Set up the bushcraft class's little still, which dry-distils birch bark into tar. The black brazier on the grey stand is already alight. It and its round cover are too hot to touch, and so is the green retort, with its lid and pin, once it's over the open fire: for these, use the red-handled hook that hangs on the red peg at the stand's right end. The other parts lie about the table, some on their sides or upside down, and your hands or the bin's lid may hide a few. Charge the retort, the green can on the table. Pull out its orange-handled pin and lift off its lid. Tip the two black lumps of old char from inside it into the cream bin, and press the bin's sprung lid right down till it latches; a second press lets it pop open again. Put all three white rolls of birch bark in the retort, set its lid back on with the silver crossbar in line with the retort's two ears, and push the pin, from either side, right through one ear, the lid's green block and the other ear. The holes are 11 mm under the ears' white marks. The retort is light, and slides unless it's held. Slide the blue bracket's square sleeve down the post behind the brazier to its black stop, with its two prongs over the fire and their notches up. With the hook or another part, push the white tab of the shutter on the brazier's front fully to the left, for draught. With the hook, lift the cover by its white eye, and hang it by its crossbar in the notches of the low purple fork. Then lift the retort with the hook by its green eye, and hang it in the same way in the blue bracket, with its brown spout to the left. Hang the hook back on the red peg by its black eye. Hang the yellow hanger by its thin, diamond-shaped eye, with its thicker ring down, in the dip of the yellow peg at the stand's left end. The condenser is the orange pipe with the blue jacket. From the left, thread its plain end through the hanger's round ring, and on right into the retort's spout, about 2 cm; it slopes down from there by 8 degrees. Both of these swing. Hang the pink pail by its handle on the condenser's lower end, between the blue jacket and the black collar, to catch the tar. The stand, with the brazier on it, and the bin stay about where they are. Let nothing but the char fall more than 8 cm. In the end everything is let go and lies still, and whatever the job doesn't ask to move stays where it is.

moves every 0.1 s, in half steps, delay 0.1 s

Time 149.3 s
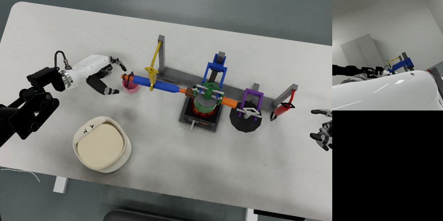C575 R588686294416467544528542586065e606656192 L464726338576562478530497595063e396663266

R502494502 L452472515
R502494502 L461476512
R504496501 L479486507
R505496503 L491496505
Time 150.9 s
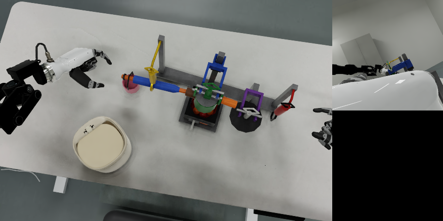C575 R588686295416467544529542586065e606656192 L457722340576562479529497596063e393660266

hold
hold
hold
hold
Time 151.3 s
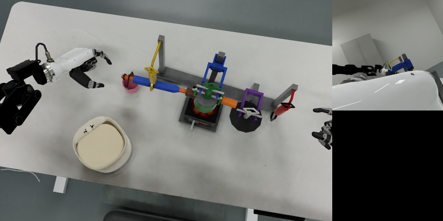C575 R588686295416467544529542586065e606656192 L457722340576562479529497596063e393660266

done
